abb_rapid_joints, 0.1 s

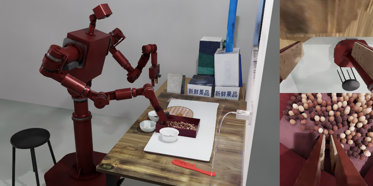R joints 163 -107 -108 -39 9 72 -7, 551 -27 27, 36 22 -91, 52 -85 0, 6. L joints 34 79 -68 -111 -33 139 -38, 339 414 146, 3 1 -100, -1 -100 -1, 74. Camera 974 -1676 863, -32 88 -34, 94 34 0
T_ROB_R: MoveAbsJ [163.3,-106.7,-108.0,-39.3,8.8,72.2,-7.4], vmax, fine, tool0;
T_ROB_R: g_MoveTo 6.1;
T_ROB_L: MoveAbsJ [33.6,79.0,-68.0,-110.7,-33.3,138.8,-37.7], vmax, fine, tool0;
T_ROB_L: g_MoveTo 74.0;

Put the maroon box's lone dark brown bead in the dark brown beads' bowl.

T_ROB_R: MoveAbsJ [163.7,-106.7,-107.6,-42.6,8.6,75.7,-6.9], vmax, fine, tool0;
T_ROB_R: g_MoveTo 0.0;
